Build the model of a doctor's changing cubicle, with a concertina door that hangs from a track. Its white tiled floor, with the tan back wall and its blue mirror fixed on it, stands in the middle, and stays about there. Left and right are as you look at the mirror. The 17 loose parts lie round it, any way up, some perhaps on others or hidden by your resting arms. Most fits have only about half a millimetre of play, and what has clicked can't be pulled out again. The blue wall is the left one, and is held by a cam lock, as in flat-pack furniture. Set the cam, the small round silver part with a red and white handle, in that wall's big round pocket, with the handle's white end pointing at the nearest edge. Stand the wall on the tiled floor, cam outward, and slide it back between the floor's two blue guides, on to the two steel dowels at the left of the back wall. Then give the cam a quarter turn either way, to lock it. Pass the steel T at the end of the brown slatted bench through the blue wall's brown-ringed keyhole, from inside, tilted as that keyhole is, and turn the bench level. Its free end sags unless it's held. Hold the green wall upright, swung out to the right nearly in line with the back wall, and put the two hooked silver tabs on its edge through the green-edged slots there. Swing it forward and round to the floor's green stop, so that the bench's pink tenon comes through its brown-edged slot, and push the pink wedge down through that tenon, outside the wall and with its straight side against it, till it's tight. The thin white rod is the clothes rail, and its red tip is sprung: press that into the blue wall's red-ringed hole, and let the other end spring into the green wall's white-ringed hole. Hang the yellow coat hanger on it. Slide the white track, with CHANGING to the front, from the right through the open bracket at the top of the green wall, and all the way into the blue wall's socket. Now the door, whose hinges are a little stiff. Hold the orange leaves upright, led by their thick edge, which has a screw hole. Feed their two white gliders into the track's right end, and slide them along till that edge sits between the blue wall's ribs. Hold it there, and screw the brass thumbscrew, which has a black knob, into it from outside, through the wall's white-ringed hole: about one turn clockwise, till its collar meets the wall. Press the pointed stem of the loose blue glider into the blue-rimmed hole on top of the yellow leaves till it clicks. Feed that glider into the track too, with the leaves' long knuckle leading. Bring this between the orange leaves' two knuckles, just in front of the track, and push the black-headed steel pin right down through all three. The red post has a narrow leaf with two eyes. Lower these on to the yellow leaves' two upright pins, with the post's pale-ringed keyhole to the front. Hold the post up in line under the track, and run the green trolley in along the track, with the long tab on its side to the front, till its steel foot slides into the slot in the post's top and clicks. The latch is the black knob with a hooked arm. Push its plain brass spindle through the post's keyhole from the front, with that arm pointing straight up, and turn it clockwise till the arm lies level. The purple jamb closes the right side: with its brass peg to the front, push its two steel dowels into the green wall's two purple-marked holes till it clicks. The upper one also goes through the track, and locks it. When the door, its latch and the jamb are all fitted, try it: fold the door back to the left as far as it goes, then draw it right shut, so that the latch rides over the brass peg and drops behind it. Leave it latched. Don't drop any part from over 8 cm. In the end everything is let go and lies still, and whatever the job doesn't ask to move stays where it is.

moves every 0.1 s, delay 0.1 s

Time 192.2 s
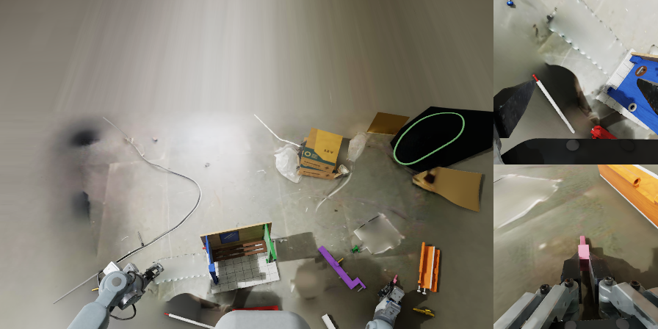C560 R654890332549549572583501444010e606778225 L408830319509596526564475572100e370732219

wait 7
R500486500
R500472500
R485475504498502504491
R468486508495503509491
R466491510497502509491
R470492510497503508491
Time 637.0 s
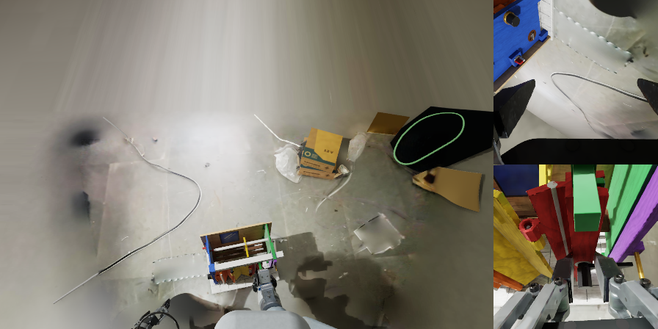C560 R506857337485566574598499521022e598785246 L414840300516571568420550466100e363704247

R512498506
R511498506
R509498505
R506498504
R505498504
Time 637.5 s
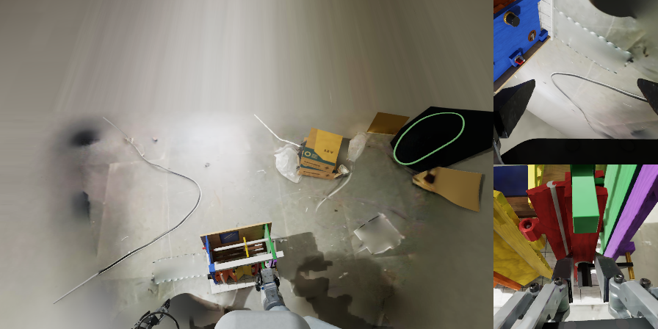C560 R508857338485566574598499521022e600784246 L414840300516571568420550466100e363704247

R505498504
R505498503
R503499502
hold
hold
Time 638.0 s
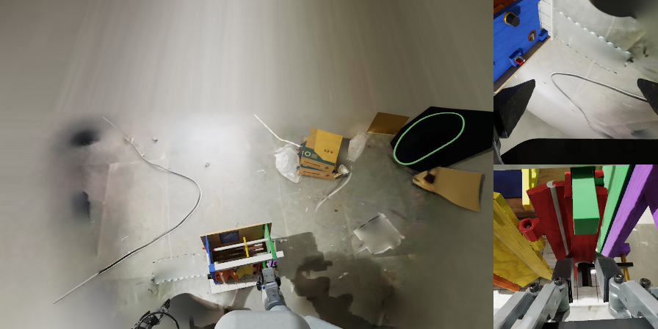C560 R510857339485566574598499520022e601783246 L414840300516571568420550466100e363704247

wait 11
R504500501
R508500502499501500490
R510500503
R510499503
R510499503
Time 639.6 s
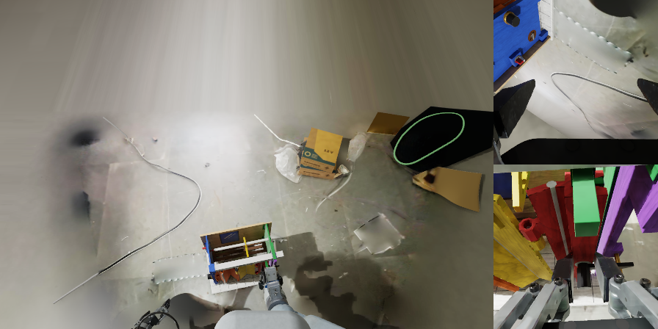C560 R513857339486566574598499519022e602782246 L414840300516571568420550466100e363704247

R509500502
R507500502501501500490
R506500502
R507500502
R508500502
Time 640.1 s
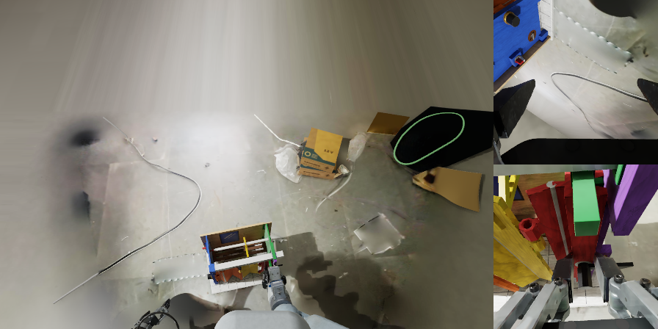C560 R516857340486566574598499519022e604781246 L414840300516571568420550466100e363704247

R506501501
R505501501
R505501501
R504501501
R504501502
R505501502
R505501501
R504501501
R504501501
R505501501
R505501502
R504501502
R504501501
R502500501500500500514
R500500502
R501500502500500500506
